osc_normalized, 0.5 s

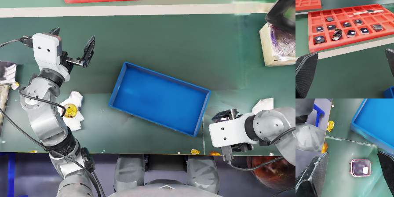R 155 -131 85, -9 46 -88, 98 20 0, 61. L 372 209 169, 92 -27 -30, -28 -96 2, 82. Camera 148 7 700, 14 6 -99, 1 -100 -6

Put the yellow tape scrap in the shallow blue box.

[-0.243, 0.203, -0.019, 0.053, 0.007, -0.024, -0.52, 0.000, 0.000, 0.000, 0.000, 0.000, 0.000, -1.00]
